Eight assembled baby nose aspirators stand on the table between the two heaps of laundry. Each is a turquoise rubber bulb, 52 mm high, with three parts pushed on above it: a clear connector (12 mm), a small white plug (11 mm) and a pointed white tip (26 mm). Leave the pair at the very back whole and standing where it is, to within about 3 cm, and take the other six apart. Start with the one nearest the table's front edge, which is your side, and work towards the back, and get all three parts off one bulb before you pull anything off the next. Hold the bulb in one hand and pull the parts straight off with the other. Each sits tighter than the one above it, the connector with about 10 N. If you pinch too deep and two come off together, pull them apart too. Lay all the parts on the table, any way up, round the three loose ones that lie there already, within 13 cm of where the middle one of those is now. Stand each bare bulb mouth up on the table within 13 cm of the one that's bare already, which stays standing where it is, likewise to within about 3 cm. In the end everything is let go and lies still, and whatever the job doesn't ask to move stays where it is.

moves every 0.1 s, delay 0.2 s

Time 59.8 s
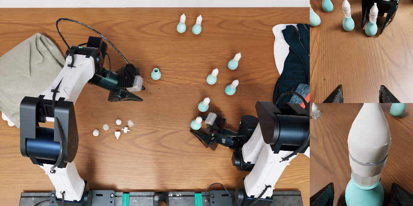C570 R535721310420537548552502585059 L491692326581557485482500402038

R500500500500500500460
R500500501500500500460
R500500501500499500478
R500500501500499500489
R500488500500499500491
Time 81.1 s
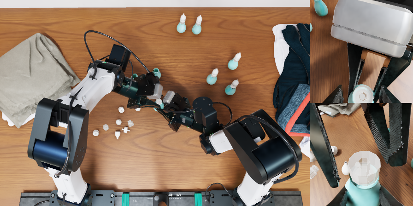C570 R502709323420538547551501586027 L505699323581557485482500402038

L501498501
hold
L500499502
L500499502
L500499502
L500499502
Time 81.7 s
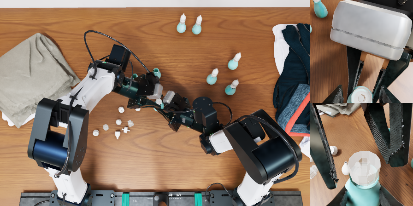C570 R502709323420538547551501586027 L506698322581556485482500402038

hold
hold
hold
hold
hold
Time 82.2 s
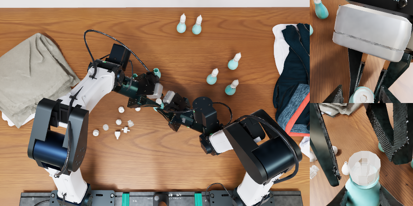C570 R502709323420538547551501586027 L506698323581556485481501402038

L500501500500499500471
L500501500500499500471
L500501499499499500487
L499501500500499500492
R502506498498500498490 L499496500501500501492
R503512497497500496490 L498490500501499502492
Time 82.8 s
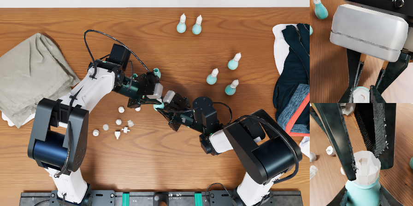C570 R502708323421538548552501586027 L506698323581556485481501402018

R504517496497500494490 L497482501502499504490
R506521495496500493490 L496472503504500505490
R508523495495501492490 L497466505505500504490
R511527496494503492490 L498463506507500501490
R512525497495503492490 L498466506507500500490
R508515497498502495490 L498480505505500501490
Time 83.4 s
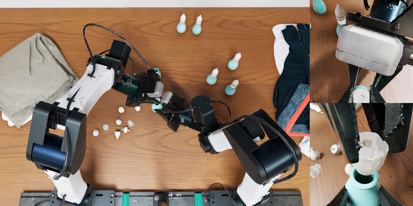C570 R501712322421542545550502587027 L504691323578561486482500402018

R507511497499501496490 L497489504503500502490
R506510497499501497490 L495491503503500503490
R506509497499501497490 L495489504504500503490
R506509496499501497490 L495488505504500503490
R506508496 L495487505504500503490
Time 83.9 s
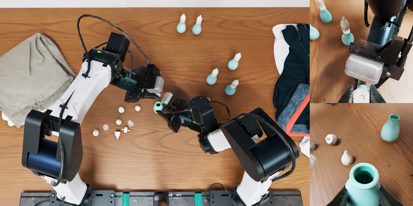C570 R502714323423544545551502586027 L504686323577562487482501402018

R505508496 L496487505505500502490
R504506497 L496491504504500502490
R503504498 L497493503504500501490
R502502499 L497495503503500501490
L497496502503500501490
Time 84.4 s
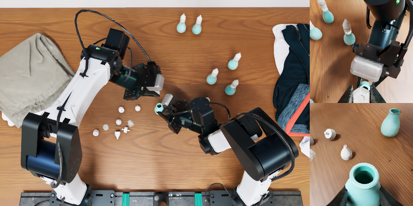C570 R503715322424546545552501586027 L504683324576564488482503402018

L497496502
L497496502
L498497503
L498498502
L498499502
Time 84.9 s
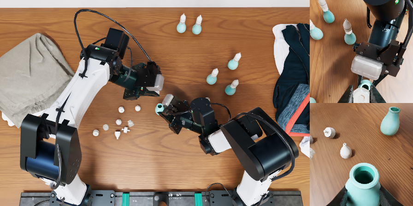C570 R503715322424546546552501586027 L503682324576565489481505402018

hold
hold
hold
hold
hold
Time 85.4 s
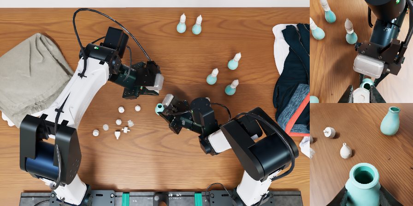C570 R504715322424546546552501586027 L503682324575565489481505402018

R496500505 L490502501
R492499511500500502490 L480505502499499500490
R486496519501500503490 L471513502500497500490
R481491526503500504490 L468521499500497500490
R481488525503500505490 L472525493498498500490
R480489524503500505490 L472530490497498500490
R479490525502500505490 L472533489498498500490
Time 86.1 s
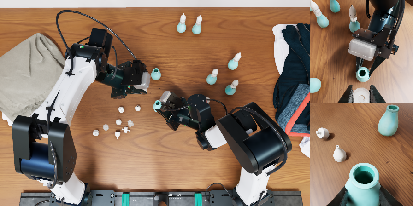C570 R501717327424546546552501585027 L491685326575566493487504401018

R478490526502499505490 L472534489498497500490
R478490525502499505490 L472535489498497500490
R479492522502499504490 L472536489498497501490
R480493518502499504490 L473537488497497501490
R481495515502499504490 L475541487496498501490
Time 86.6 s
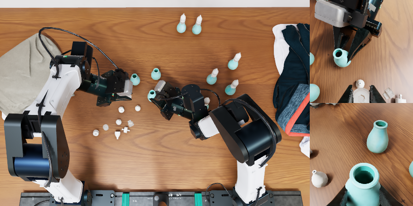C570 R496717336423543547553501585027 L479695325575566498494504400018

R482496512502499504490 L476545487495498500490
R483496511502499504490 L478547486494498500490
R484493508502499504490 L486538486494499500490
R486494507502499503490 L492534486494499500490
R487495505503498503490 L495532487495499500490
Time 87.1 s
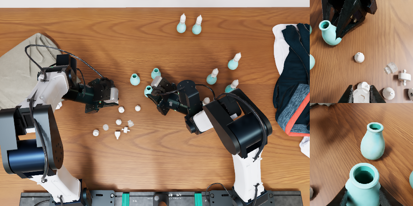C570 R493719340423542547553503585027 L468706324574567503499505400018

R488497505503498503490 L494534486493498499490
R488497504503498503490 L495532485492498499490
R488495504503498503490 L497529486493499499490
R489495503502499503490 L499523486493500499490
R489496502502499503490 L501522486493500499490
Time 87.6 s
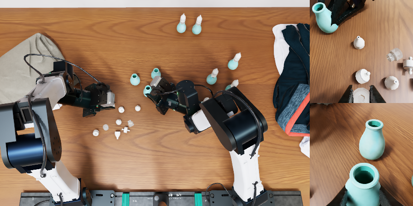C570 R493721341422541548553502585027 L465713324574567505501506400018

R490497502501499502490 L502522487494500499490
R490499501 L502524486494500499490
R490500501 L502525485493499499490
R490501501 L502525485492499499490
R490501501 L503521485492499499490
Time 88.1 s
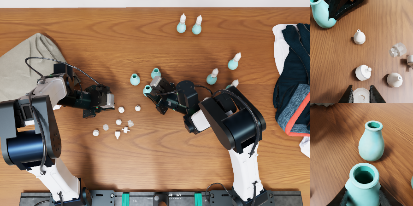C570 R492721341422539548553502585027 L465716324574567505501506400018

R490501501 L503518486492499499490
R491501501 L503516486493499499490
R491501500 L503516486493500499490
R493501499 L503515486493500499490
R493501499 L503515486493500499490
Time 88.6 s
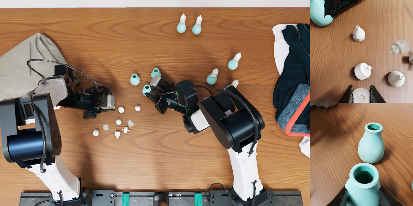C570 R492721342421538548553501585027 L465717324574567505501506400018

R493501499 L502512488494499499490
R494501499 L502507493496500499490
R497501499 L501503497
R498501499
R499501499
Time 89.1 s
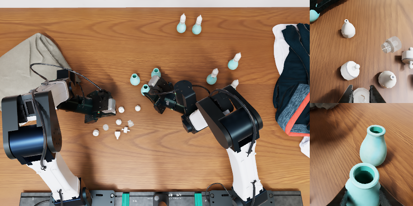C570 R490721342421538548553502585027 L465721320574567501501500400018

hold
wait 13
R500500499500499500533 L500499502501499500521
R500500499500499500533 L500499502501500500521
R500498500501499501520 L500499501501500500515
R501493504
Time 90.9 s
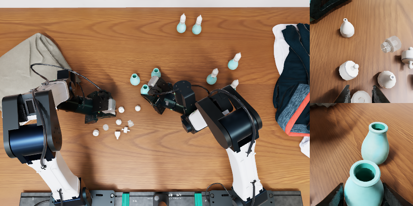C570 R490723341421540546552503585058 L465722320574567501501500400038

R502494504
R502494504
R502494504 L498492500
R501495503 L496486500
R505486499 L496478502501501499500
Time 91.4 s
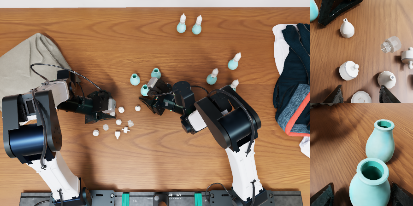C570 R489722341420539546551503586059 L465721320575567501501500400038

R510475496 L497472505503503499500
R518463495 L503470508506504499500
R524453496503501501500 L509471508507505498500
R525454496504501501500 L512473506505505498500
R528460494503500501500 L519474506504506498500
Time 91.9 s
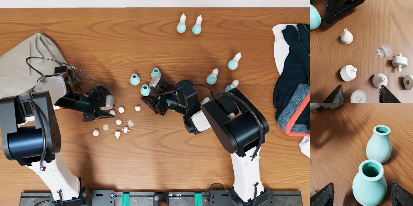C570 R493715340421540546552504585059 L465714320576565498500496400038

R531465492 L523473506505506498500
R534466492 L526472506504506497500
R535467491503500500500 L526472506503505497500
R536469489504499500500 L527473506502505497500
R537473487503499500500 L527473505502504497500
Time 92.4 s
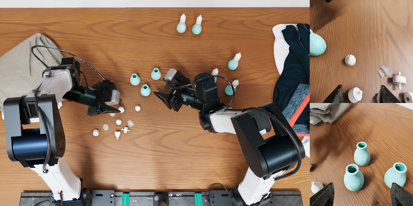C570 R506701339421539548554505584059 L473707322578563493492499400038

R538477486503499500500 L527474505501504497500
R538480484503498500500 L525475504501503497500
R538482483503498499500 L524475504501503497500
R538487480503498499500 L522478503500503497500
R538490479504497500500 L520479503501503498500
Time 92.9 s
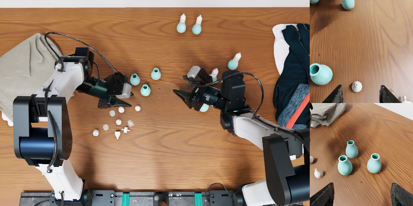C570 R523693336423539550556506582059 L483700325579560489486500401038

R538494477504497500500 L518482502500503498500
R536500475504497500500 L514486500
R533503474505497500500 L512488500
R532507474505497500500 L510490499499502499500
R529513473505497499500 L508492499
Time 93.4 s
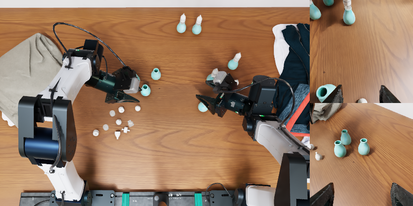C570 R540692330424539552559506581059 L489695326580558487483501401038

R526517473506496499500 L506494500
R524520473506496499500 L504497499
R517525477506497499500 L504498498
R510526481506497499500 L504499498
R505524484504497500500 L504499498
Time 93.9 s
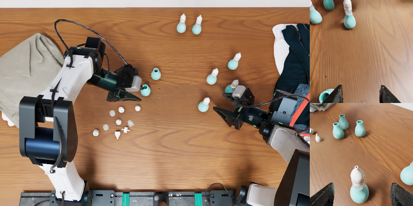C570 R553700322425539554560505580059 L490693326581557486482501402038

R504520486503498500500 L503499498
R502515488503498500500
R499512491
R497510493
R496510494
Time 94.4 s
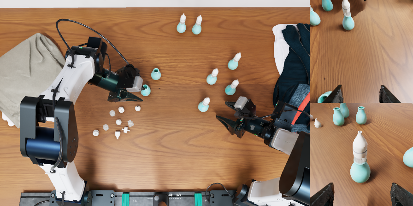C570 R556708318425538554559502581059 L491693326581557485481501402038

R495511493
R494511493498500502500
R494511493498500503500
R495509493496500503500
R495506492495500503500
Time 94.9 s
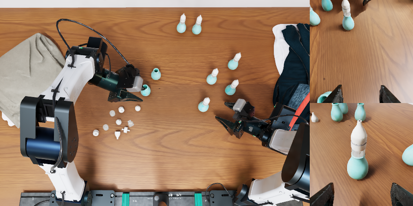C570 R556711319426537556559497581059 L491693326581557485481500402038

R495503492497500503500
R495503492497500502500
R495503492497500502500
R495502493497499502500
R496501495
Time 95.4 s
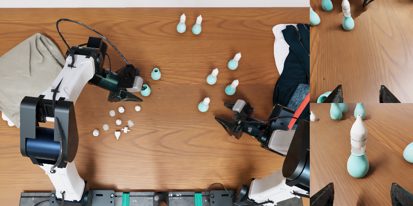C570 R556712318426537556560500580059 L491693326581557485481500402038

R497500497
R497499498
R498499498
hold
hold
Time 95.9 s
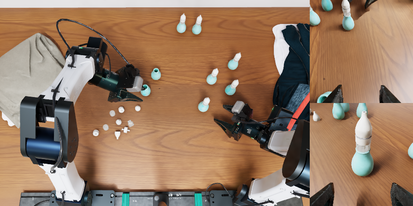C570 R555713317425537554559502580059 L491693326581557485481500402038

hold
hold
R492504508
R484509514
R479517514496502502500
R482523510490504503500
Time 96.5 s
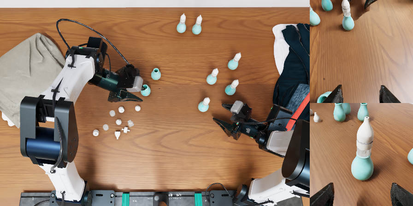C570 R552711320423534555556493583059 L491693326581557485481500402038

R487522509488506503500
R492519510490506501500
R495516509492506501500
R499512508494506500500
R500511508495505500500
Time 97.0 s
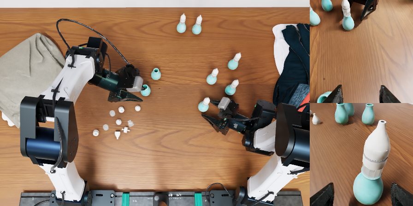C570 R544717323422534553556498583059 L491693326581557485481500402038

R500510509496505499500
R498511509497504499500
R498510511497504499500
R498510511497504499500
R501507512498504498500
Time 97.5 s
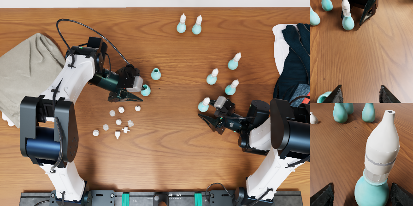C570 R542719324422535552556501583059 L491693326581557485481500402038

R503505511499504498500
R505504511500504498500
R504504510500504498500
R504504509500504499500
R504504509500504499500
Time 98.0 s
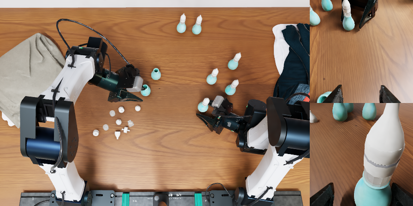C570 R541720324423536552557502582059 L491693326581557485481500402038

R504504507499503499500
R503502505
R502501503
hold
hold
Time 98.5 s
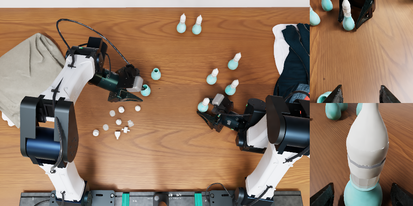C570 R542721327425536555559501580059 L491693326581557485481500402038

hold
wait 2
R500500499500500500460
R500500499500500500460
R500500499500500500478
R500500499500500500489
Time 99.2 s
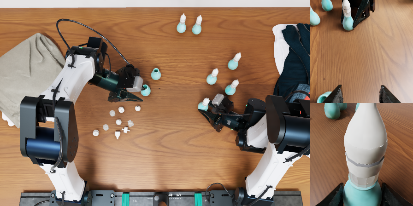C570 R542721327425537555559501580029 L491693326581557485481500402038

R499488499500500500491
R499477499500499500491
R490469499501499500491
R481464502505498499490
R468474498504497500490
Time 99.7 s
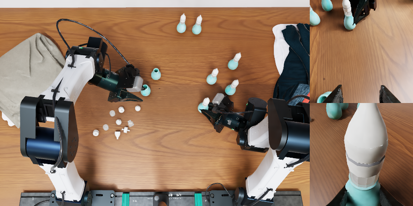C570 R542717326425538554559504580027 L491693326581557485481500402038

R461484495
R460490494499500500490
R461493495498501500490 L504500499
R462492498 L508500498
R461493499500502500490 L512500498
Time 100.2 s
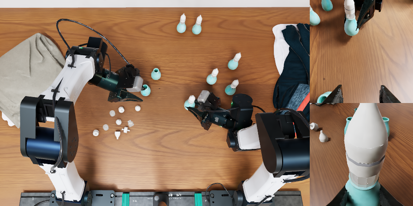C570 R525711325421537549553501585027 L491693326581557485481500402038

R475496500499503500490 L508500498
R478495504500503500490 L511499495
R477493507502503501490 L513499495
R473492506503502501490 L515499492
R478495505 L513498491
